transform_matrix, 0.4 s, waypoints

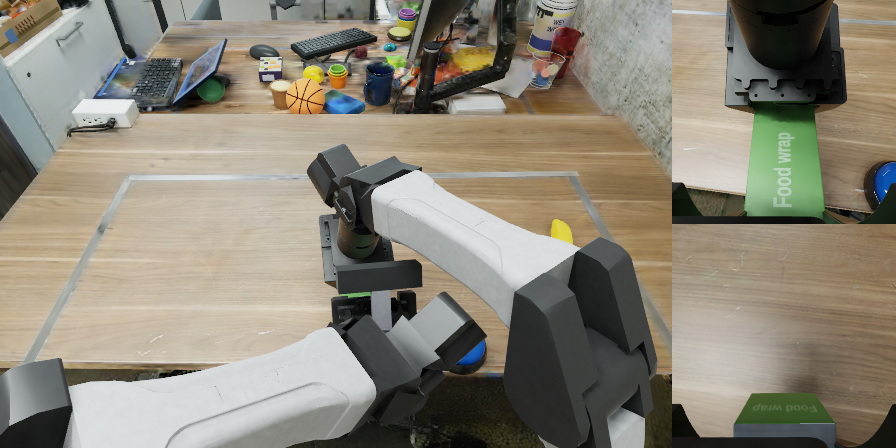R 404 -8 89, 38 4 -93, 11 -99 1, 50. L 288 -21 106, 78 9 -62, 11 -99 -1, 50. Camera 10 24 649, 69 0 -73, 0 -100 0
right matrix: 0.920 0.109 0.376 0.404 0.103 -0.994 0.037 -0.008 0.378 0.005 -0.926 0.089; gripper: 0.050
left matrix: 0.621 0.107 0.776 0.288 0.060 -0.994 0.089 -0.021 0.781 -0.008 -0.624 0.106; gripper: 0.050

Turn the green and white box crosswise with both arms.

right matrix: 0.890 -0.181 0.417 0.444 -0.207 -0.978 0.016 -0.028 0.405 -0.100 -0.909 0.109; gripper: 0.008
left matrix: 0.595 -0.197 0.779 0.328 -0.216 -0.973 -0.081 -0.001 0.774 -0.120 -0.622 0.106; gripper: 0.007
